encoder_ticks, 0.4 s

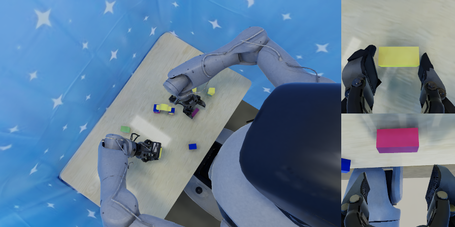R joints -17 -56 -6 -85 12 57 85, 253 -137 64, -56 5 -83, -10 -100 0, 81. L joints 4 -70 42 -56 110 -35 72, 301 148 52, -64 -33 -69, -45 89 0, 53. Camera 260 88 1032, 10 -14 -98, -82 -57 0
1850,1412,1975,1081,2183,2697,3010,81,2098,1247,2529,1412,3299,1649,2870,53

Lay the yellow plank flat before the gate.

1850,1412,1975,1081,2183,2697,3010,80,2133,1224,2532,1473,3304,1670,2883,42
